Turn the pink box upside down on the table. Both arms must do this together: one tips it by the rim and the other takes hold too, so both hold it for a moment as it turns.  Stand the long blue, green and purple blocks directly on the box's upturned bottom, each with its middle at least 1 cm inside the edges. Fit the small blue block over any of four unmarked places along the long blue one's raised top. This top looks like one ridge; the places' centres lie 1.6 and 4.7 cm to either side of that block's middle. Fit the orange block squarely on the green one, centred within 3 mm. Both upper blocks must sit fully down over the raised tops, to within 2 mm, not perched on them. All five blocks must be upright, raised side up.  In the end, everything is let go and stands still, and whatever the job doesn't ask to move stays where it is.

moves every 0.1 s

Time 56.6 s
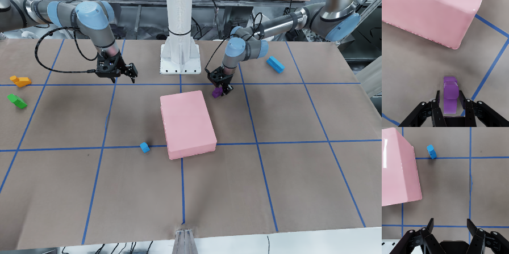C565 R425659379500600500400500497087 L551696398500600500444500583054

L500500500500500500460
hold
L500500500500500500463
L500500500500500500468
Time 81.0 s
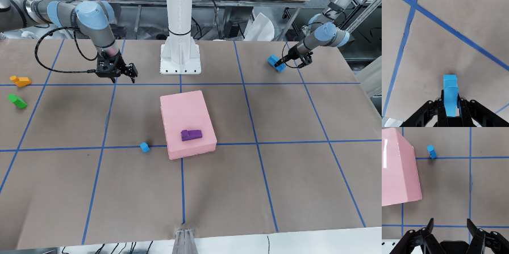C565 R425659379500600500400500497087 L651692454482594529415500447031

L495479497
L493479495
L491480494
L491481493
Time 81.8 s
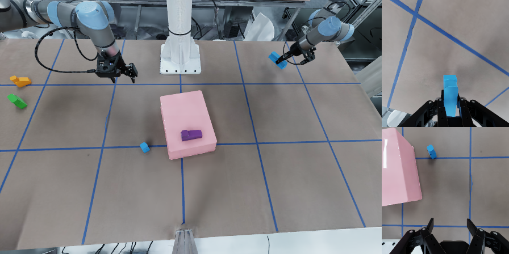C565 R425659379500600500400500497087 L649685452482594529415500447031

L499499500
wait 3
L498501499
L492502496499502500490
L484505490498505500490
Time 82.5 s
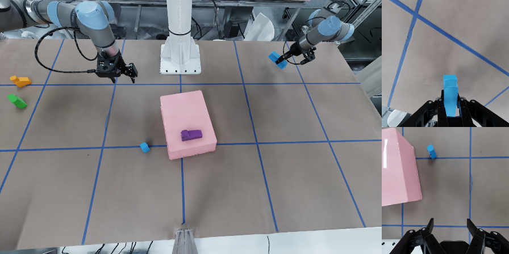C565 R425659379500600500400500497087 L648684452482594529415500447031

L472508483496508501490
L461510475495512502490
L450511468493515502490
L441510461492518503490
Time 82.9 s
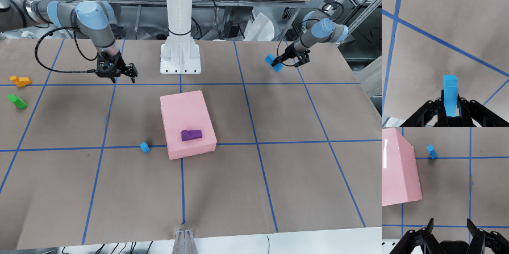C565 R425659379500600500400500497087 L640687447484595527411498455031

L433506455492521503490
L426501448491524503490
L422494443491526503490
L420485439490528502490
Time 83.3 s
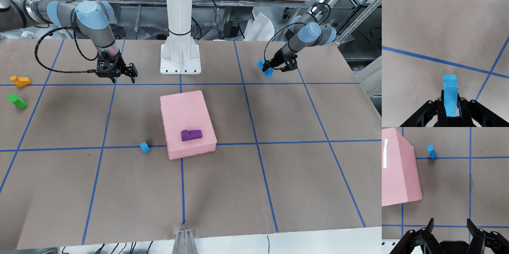C565 R425659379500600500400500497087 L623688436486596523404493473031

L420475437490529502490
L422465436490530502490
L425456436491531501490
L430447439491532501490
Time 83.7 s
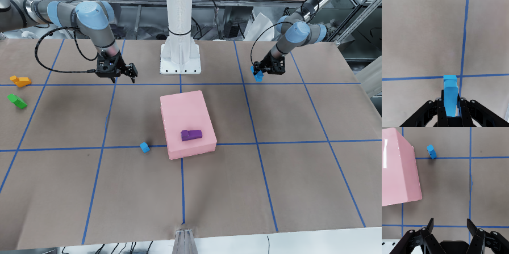C565 R425659379500600500400500497087 L604681421490598518400490498031

L436439442492532501490
L444433447492532500490
L452428452493531500490
L459426458493530500490
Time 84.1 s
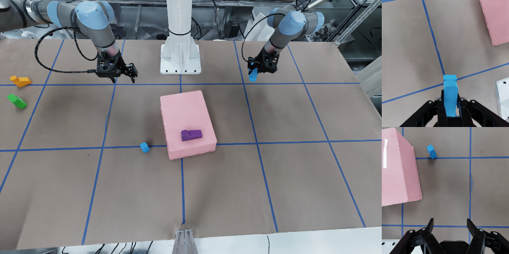C565 R425659379500600500400500497087 L590666408494599514404491525031

L467425465494529500490
L474427471495527499490
L480431478496525499490
L486436483496523499490
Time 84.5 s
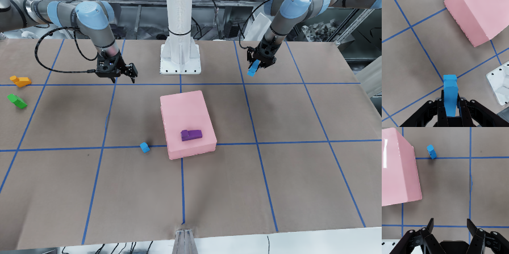C565 R425659379500600500400500497087 L583648400498599510412493547031

L490443488497520499490
L494452491497517499490
L496461494498514500490
L498472496498510500490
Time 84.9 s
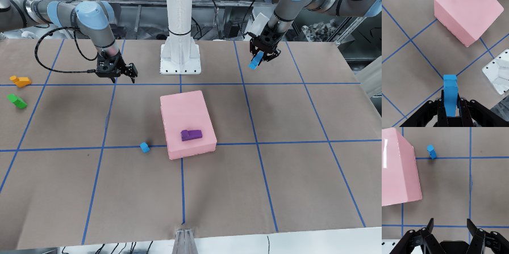C565 R425659379500600500400500497087 L582636398500600508420495559031

L498482497499506500490
L499489498499504500490
L499494499
L499497499
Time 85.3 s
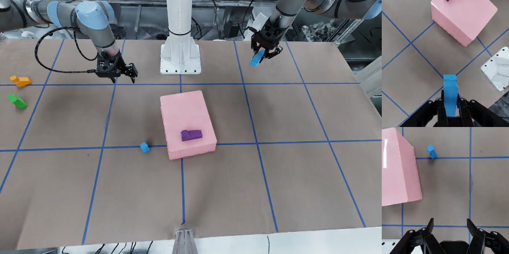C565 R425659379500600500400500497087 L581633398500600508422496563031

L499498499
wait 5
L498503498
L495509491501501499490
L488519481501503498490
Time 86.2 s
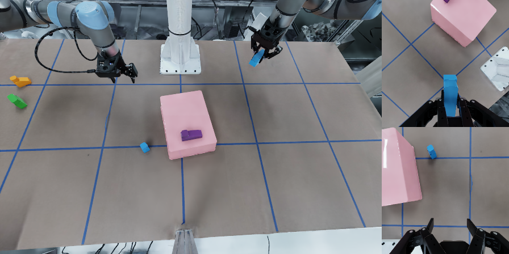C565 R425659379500600500400500497087 L581633397500600507423496564031

L480531469501506497490
L470542457501509496490
L459551446501512495490
L448557437501515493490
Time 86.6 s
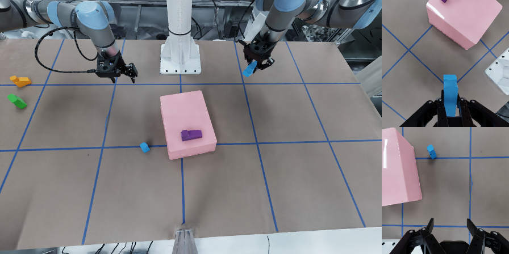C565 R425659379500600500400500497087 L574642387504600508427498569031

L437560430502517492490
L426560426502519492490
L416556425503520491490
L408550426504521491490
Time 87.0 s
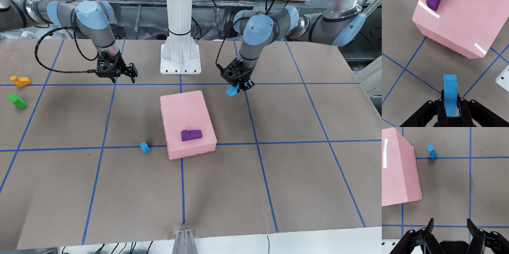C565 R425659379500600500400500497087 L557656369512599508438501579031

L401542430504522490490
L398533435505522490490
L397523442505522490490
L398514449506522491490
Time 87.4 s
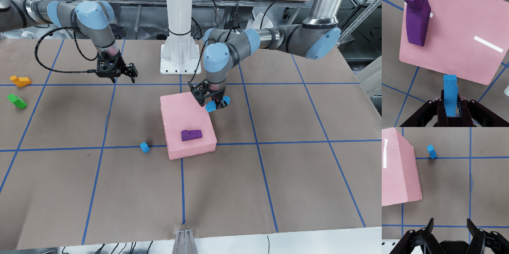C565 R425659379500600500400500497087 L533665353521597508454503589031

L403505457506521491490
L410498465506519492490
L419492473506517493490
L431489480505514494490
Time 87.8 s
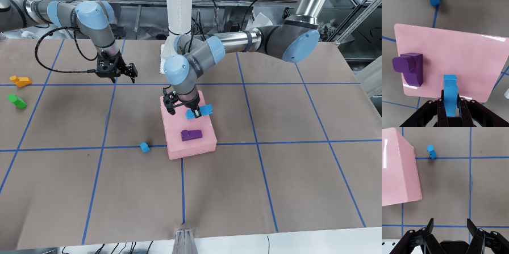C565 R425659379500600500400500497087 L511665343529595508469501595031

L445489486504512495490
L460491491503509496490
L474494496502506497490
L485497499501503498490
